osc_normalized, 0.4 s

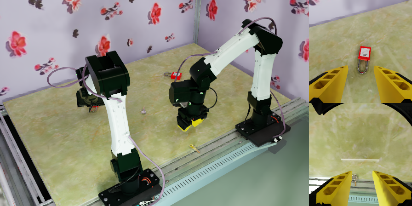R 105 -28 57, 13 4 -99, 5 -100 -3, 45. L 461 218 63, 68 -25 -69, -37 -93 -3, 57. Camera -653 644 900, 67 -45 -59, -56 -83 0

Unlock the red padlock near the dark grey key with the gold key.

[-0.073, 0.087, -0.005, 0.002, 0.077, 0.022, 0.07, 0.022, -0.034, -0.012, 0.000, 0.032, -0.043, -0.19]
